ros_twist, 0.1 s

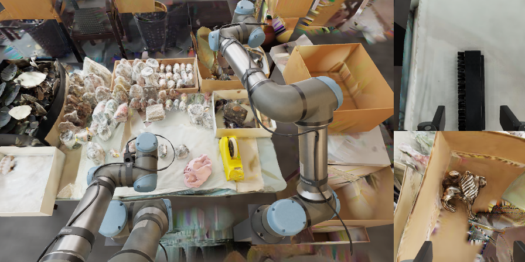R 780 -153 170, 2 14 -99, 94 32 6, 88. L 215 229 38, -3 17 -98, 99 17 0, 64. Camera -108 22 1032, 48 -2 -88, -1 -100 1

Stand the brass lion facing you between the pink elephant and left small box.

right_twist: {linear: {x: 0.018, y: 0.010, z: -0.058}, angular: {x: -0.01, y: 0.02, z: 0.20}}
right_gripper: {position: 0.088}
left_twist: {linear: {x: 0.000, y: 0.000, z: 0.000}, angular: {x: 0.00, y: 0.00, z: 0.00}}
left_gripper: {position: 0.063}
